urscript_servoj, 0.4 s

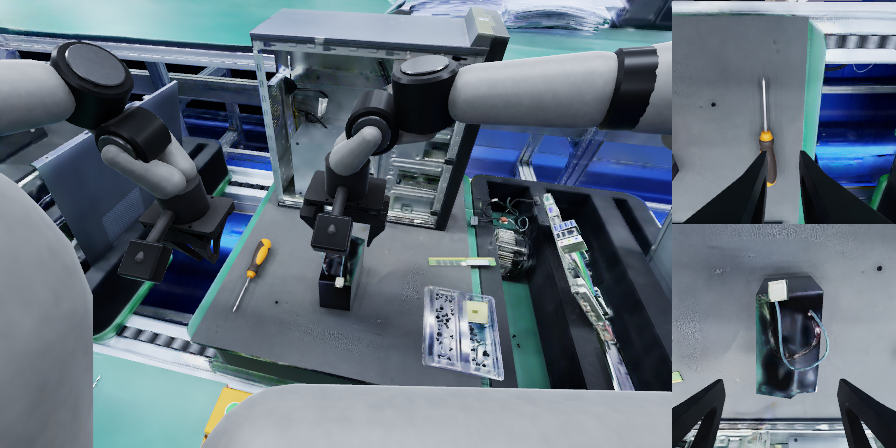R joints -78 29 -75 -106 -14 -10 -79, 409 48 141, -1 0 -100, 19 98 0, 71. L joints -65 75 -63 -112 -49 -69 -47, 376 252 130, 0 -1 -100, 20 98 -1, 20. Torso joints 659. Base. Camera 61 55 507, 71 1 -70, 2 -100 0
servoj([-1.3570, 0.5073, -1.3135, -1.8515, -0.2435, -0.1809, -1.3715]) # right
rq_move(55) # right
servoj([-1.1369, 1.3140, -1.0912, -1.9566, -0.8515, -1.2111, -0.8160]) # left
rq_move(199) # left
set_torso([0.659])
set_base([0.000, 0.000, 0.0000])

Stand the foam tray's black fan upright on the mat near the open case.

servoj([-1.4113, 0.5277, -1.3102, -1.8755, -0.1985, -0.1809, -1.3848]) # right
rq_move(51) # right
rq_move(197) # left
set_base([0.000, 0.000, -0.0005])
